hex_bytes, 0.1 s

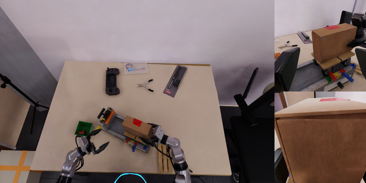R 31 921 266, -89 17 43, 44 2 90, 78. L -174 871 224, 83 -9 56, 55 -11 -83, 77. Camera 1099, 0 88 48, 100 1 0

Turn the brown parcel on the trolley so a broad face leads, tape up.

8008008007FA7F47F51FE82C8917EF72A80F7EF0B8
